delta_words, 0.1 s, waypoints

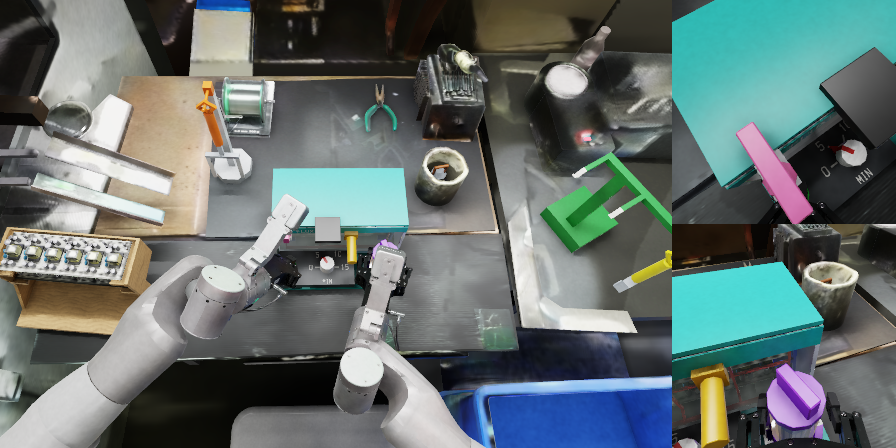R 116 789 286, 25 42 87, 96 -1 -27, 56. L -60 808 288, 34 79 52, 84 0 -55, 0. Camera 865, 3 91 41, 100 -3 0

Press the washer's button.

R up 1 tipaway 0 close 1 L down 8 away 1 tipaway 0
